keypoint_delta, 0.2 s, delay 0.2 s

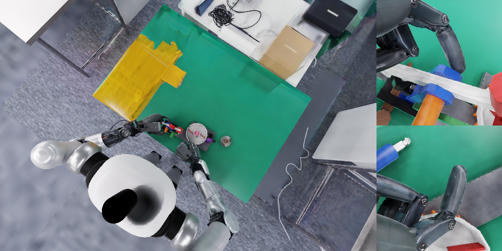R -43 1030 11, -83 54 16, 41 39 82, 37, tips 80 128 64, 55 134 144, 33 96 74, 11 104 76, -12 113 68. L -117 973 118, 78 49 -40, -53 15 -84, 54, tips 53 -120 101, 1 -150 153, -10 -96 73, -31 -98 75, -50 -97 68. Camera 1117, 1 99 13, 100 -1 0

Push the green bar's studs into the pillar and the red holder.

R488493491531547472528531497t500500500i500501500 L500500500504499507495501493t500500500m500500500
